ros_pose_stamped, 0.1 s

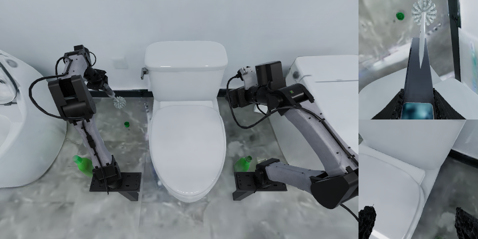R 276 -186 648, 61 34 -72, 43 -90 -6, 80. L 449 417 493, 26 -12 -96, 92 -27 29, 26. Camera -195 38 1228, 52 0 -85, 0 -100 0
right_pose: {position: {x: 0.2765, y: -0.1856, z: 0.6480}, orientation: {x: -0.906, y: -0.193, z: -0.361, w: 0.108}}
right_gripper: {position: 0.0802}
left_pose: {position: {x: 0.4494, y: 0.4165, z: 0.4933}, orientation: {x: 0.794, y: 0.590, z: 0.068, w: 0.129}}
left_gripper: {position: 0.0262}

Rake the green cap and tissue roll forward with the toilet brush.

right_pose: {position: {x: 0.2980, y: -0.1102, z: 0.6619}, orientation: {x: -0.828, y: -0.241, z: -0.483, w: 0.153}}
right_gripper: {position: 0.0803}
left_pose: {position: {x: 0.3836, y: 0.3687, z: 0.5392}, orientation: {x: 0.815, y: 0.562, z: 0.061, w: 0.125}}
left_gripper: {position: 0.0000}
